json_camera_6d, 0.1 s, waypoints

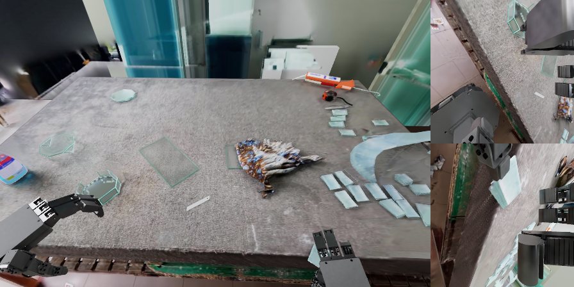R 337 346 624, 23 24 94, -31 94 -16, 61, tips -59 -57 142, -76 -127 142, -52 -146 140, -6 -90 64. L -368 250 528, 36 72 59, 15 -67 72, 123, tips -61 49 146, -92 187 127, -70 213 122, -11 105 32. Base. Camera 738, -1 -72 -69
{"right": {"position": [0.337, 0.346, 0.624], "rotation": [0.924, 0.253, -0.287, -0.306, 0.938, -0.160], "gripper": 0.061, "thumb": [-0.059, -0.057, 0.142], "index": [-0.076, -0.127, 0.142], "middle": [-0.052, -0.146, 0.140], "ring": [-0.006, -0.090, 0.064]}, "left": {"position": [-0.368, 0.250, 0.528], "rotation": [-0.921, 0.167, 0.352, 0.154, -0.673, 0.723], "gripper": 0.123, "thumb": [-0.061, 0.049, 0.146], "index": [-0.092, 0.187, 0.127], "middle": [-0.070, 0.213, 0.122], "ring": [-0.011, 0.105, 0.032]}, "base": [0.000, 0.000, 0.000]}

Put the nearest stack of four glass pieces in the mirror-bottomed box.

{"right": {"position": [0.336, 0.355, 0.630], "rotation": [0.924, 0.254, -0.285, -0.305, 0.940, -0.150], "gripper": 0.062, "thumb": [-0.059, -0.057, 0.142], "index": [-0.074, -0.124, 0.140], "middle": [-0.050, -0.143, 0.139], "ring": [-0.006, -0.090, 0.064]}, "left": {"position": [-0.367, 0.250, 0.528], "rotation": [-0.919, 0.168, 0.355, 0.156, -0.674, 0.722], "gripper": 0.124, "thumb": [-0.061, 0.050, 0.146], "index": [-0.092, 0.187, 0.127], "middle": [-0.071, 0.214, 0.122], "ring": [-0.011, 0.105, 0.032]}, "base": [0.000, 0.000, 0.000]}
